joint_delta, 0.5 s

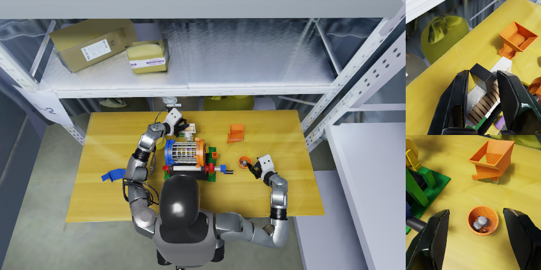R joints 3 -59 -39 -17 47 47 46, 275 -282 177, 77 40 -51, 44 -90 -4, 49. L joints -90 37 -29 25 -43 60 -32, 429 21 250, 54 -69 -48, -78 -62 1, 26. Camera -82 -38 1116, 46 -2 -89, 0 -100 2

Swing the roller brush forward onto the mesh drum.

R500500500500500500500501 L617543599226396632638498
